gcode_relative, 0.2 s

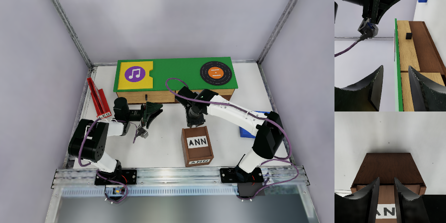R 217 -78 134, 28 2 -96, 10 -100 1, 23. L 283 81 173, -2 -100 -2, -3 2 -100, 40. Camera -178 35 956, 50 1 -87, -1 -100 -2

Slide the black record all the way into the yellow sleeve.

T1 G91 G1 X9.2 Y-0.4 Z24.2 A2.6 B-0.1 C-2.6 S22.1
T2 G91 G1 X5.8 Y6.9 Z-2.2 A2.1 B2.6 C4.6 S79.9
